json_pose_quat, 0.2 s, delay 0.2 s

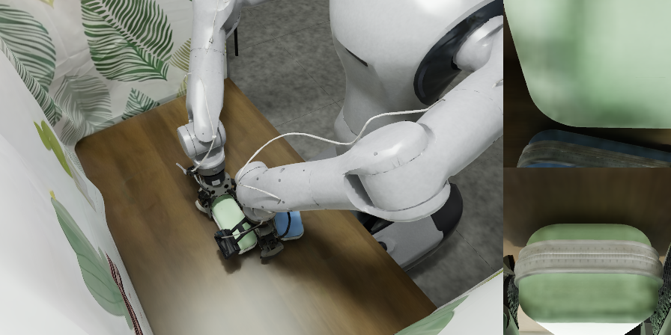R 431 -27 17, 1 34 -94, -100 2 -1, 83. L 383 90 10, -1 0 -100, -2 -100 0, 120. Camera 587 410 873, -28 -50 -82, -87 50 -1
{"right": {"position": [0.431, -0.027, 0.017], "rotation": [0.127, -0.691, 0.702, 0.120], "gripper": 0.083}, "left": {"position": [0.383, 0.090, 0.010], "rotation": [0.001, -1.000, 0.009, 0.006], "gripper": 0.120}}

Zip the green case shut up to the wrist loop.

{"right": {"position": [0.430, -0.026, 0.017], "rotation": [0.127, -0.691, 0.701, 0.121], "gripper": 0.060}, "left": {"position": [0.379, 0.095, 0.061], "rotation": [-0.002, -1.000, 0.005, 0.003], "gripper": 0.121}}
